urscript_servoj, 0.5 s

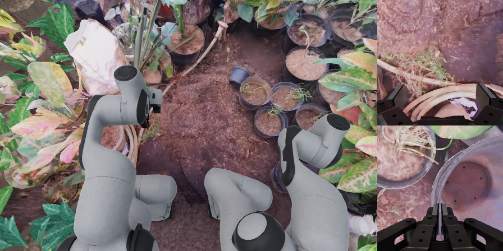R joints -20 -37 -40 -158 -38 119 -2, 147 -491 216, -16 -6 -99, -95 -26 17, 3. L joints 1 -41 1 -155 0 112 46, 318 187 298, -4 0 -100, -100 0 4, 85. Camera 1 -4 1124, 31 1 -95, -1 -100 -1
servoj([-0.3418, -0.6451, -0.7005, -2.7522, -0.6559, 2.0745, -0.0375]) # right
rq_move(246) # right
servoj([0.0092, -0.7122, 0.0093, -2.6979, 0.0054, 1.9463, 0.7999]) # left
rq_move(0) # left

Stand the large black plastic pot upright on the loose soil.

servoj([-0.3217, -0.7971, -0.5241, -2.5435, -0.5016, 1.6980, -0.0685]) # right
rq_move(255) # right
